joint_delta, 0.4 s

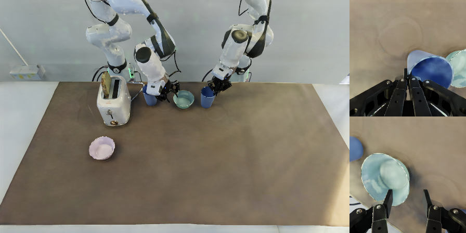R joints 16 -2 22 -138 34 136 -9, 354 -41 83, -15 34 -93, 38 -85 -37, 49. L joints -19 -24 -16 -155 -17 134 -23, 331 190 96, 1 -12 -99, 8 -99 12, 4. Camera 1047 -36 891, -58 1 -82, 0 100 1

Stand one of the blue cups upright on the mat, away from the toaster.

R504526510495505532497499 L513474510544513429502497
